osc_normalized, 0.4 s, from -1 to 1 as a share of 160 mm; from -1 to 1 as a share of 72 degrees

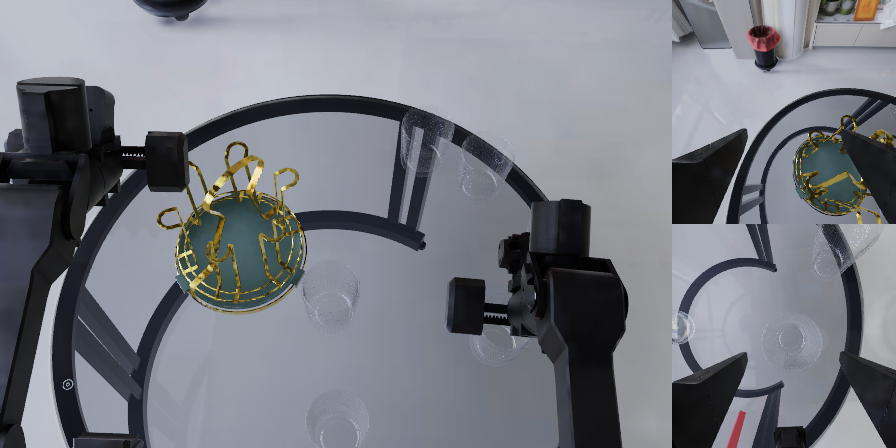R 206 -242 148, 31 -1 -95, -6 -100 0, 86. L 348 235 279, 76 3 -65, 3 -100 -1, 86. Camera -107 -36 952, 47 2 -88, 4 -100 0

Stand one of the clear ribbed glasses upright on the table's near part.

[0.050, 0.002, -0.286, -0.007, 0.001, 0.009, -0.99, 0.000, 0.000, 0.000, 0.000, 0.000, 0.000, -1.00]
